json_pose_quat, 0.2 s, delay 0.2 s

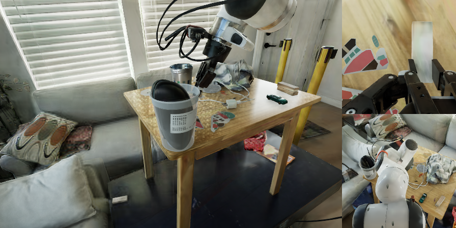R 546 191 66, 27 34 -90, 76 -65 -1, 25. Camera 163 590 284, 70 -53 -48, -63 -78 -7
{"arm": {"position": [0.546, 0.191, 0.066], "rotation": [0.099, -0.886, -0.409, -0.198], "gripper": 0.025}}

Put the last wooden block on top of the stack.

{"arm": {"position": [0.491, 0.131, 0.086], "rotation": [0.119, -0.815, -0.538, -0.179], "gripper": 0.014}}
